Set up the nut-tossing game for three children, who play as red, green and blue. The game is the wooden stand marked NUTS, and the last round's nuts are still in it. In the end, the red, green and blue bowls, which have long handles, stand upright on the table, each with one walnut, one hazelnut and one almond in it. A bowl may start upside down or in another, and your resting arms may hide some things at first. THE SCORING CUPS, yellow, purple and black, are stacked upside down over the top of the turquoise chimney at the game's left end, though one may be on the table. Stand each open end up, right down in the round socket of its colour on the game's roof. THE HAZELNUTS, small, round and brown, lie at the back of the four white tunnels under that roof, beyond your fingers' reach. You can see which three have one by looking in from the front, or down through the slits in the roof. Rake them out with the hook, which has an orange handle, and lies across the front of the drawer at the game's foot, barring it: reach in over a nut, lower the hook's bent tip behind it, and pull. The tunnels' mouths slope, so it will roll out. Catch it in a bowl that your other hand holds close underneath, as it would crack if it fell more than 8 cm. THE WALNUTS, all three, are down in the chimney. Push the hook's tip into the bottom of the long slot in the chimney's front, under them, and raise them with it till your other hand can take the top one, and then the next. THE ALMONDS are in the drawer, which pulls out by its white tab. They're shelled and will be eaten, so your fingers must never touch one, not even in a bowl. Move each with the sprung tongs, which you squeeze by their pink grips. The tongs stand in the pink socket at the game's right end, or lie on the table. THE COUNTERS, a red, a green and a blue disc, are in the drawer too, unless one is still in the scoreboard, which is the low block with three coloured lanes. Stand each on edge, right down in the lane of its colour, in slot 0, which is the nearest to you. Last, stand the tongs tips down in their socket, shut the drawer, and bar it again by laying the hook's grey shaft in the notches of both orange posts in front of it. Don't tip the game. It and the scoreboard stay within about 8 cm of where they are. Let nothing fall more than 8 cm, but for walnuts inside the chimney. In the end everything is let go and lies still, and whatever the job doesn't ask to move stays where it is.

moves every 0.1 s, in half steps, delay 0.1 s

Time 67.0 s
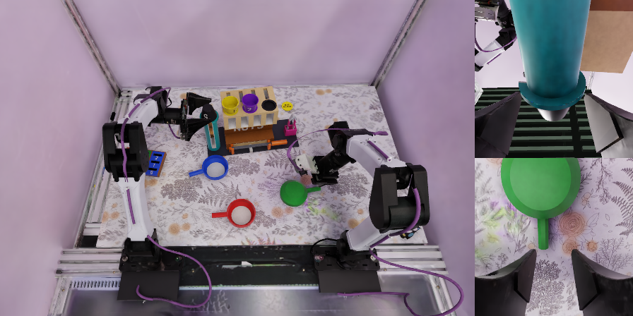C560 R566730354456589494479496598046 L476690399599516503497498600079

R497506478490500502500
R496504483493500504500
R495502489
R495500495
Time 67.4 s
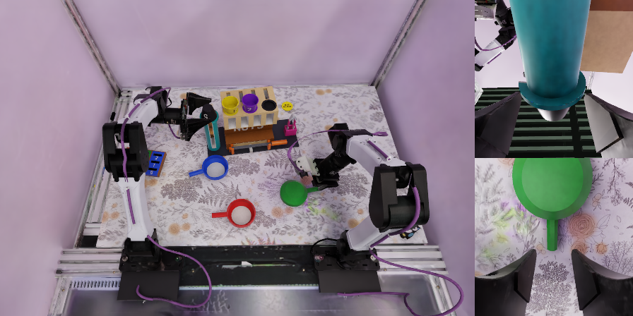C560 R566731351455589489479501598046 L476690399599516503497498600079

R496500501
hold
hold
hold
